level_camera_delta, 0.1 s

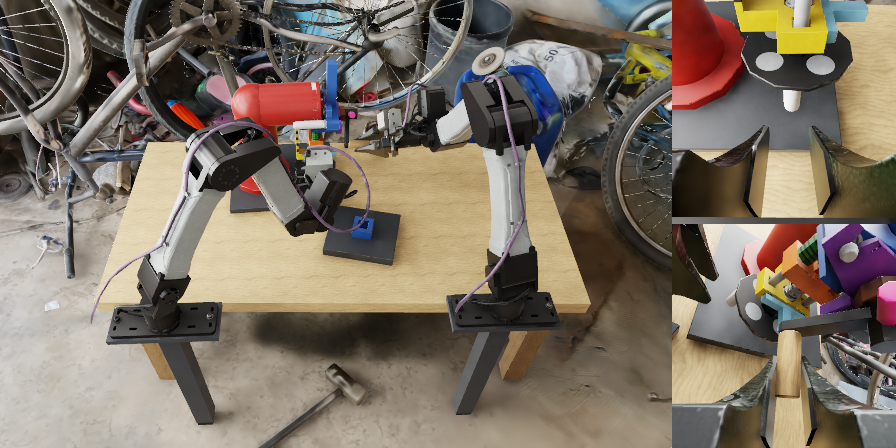R 59 867 1008, -99 16 0, -8 -55 83, 19. L -47 939 925, -10 29 95, 99 2 10, 34. Camera 1402, 0 75 66, 100 0 0

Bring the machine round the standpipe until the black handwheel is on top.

R500500500500500500482 L503502519501502497497
